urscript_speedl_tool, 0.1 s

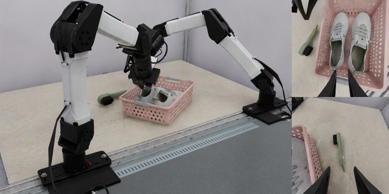R -73 444 1280, -63 66 -41, -63 -12 77, 52. L 0 429 1062, 7 84 53, 94 12 -31, 25. Camera 555, 0 40 92, 100 0 0

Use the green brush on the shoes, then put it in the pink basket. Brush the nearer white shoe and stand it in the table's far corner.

speedl(in_tool([0.012, 0.019, 0.029, 0.07, 0.02, -0.08]), a=5) # right
rq_move(118) # right
speedl(in_tool([0.011, 0.025, 0.007, -0.06, -0.05, 0.06]), a=5) # left
rq_move(190) # left
